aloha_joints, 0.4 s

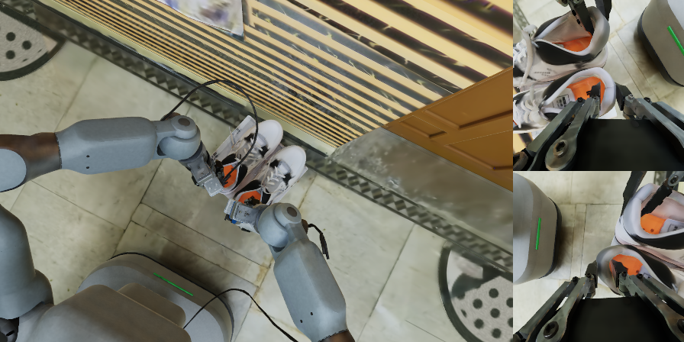R joints -120 -51 72 107 62 -21 -46, 388 -90 418, -11 34 -94, 98 16 -6, 23. L joints 123 70 -70 -90 -62 0 52, 423 -2 416, -22 -36 -91, -86 50 1, 23. Camera 456 -110 1473, 6 3 -100, 47 -88 0
[2.154, 1.223, -1.227, -1.576, -1.091, 0.004, 0.914, 0.23, -2.094, -0.883, 1.257, 1.861, 1.080, -0.374, -0.805, 0.23]

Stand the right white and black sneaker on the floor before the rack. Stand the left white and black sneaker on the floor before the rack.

[2.098, 1.205, -1.239, -1.580, -1.112, 0.008, 0.972, 0.00, -2.024, -0.863, 1.263, 1.871, 1.092, -0.393, -0.869, 0.00]
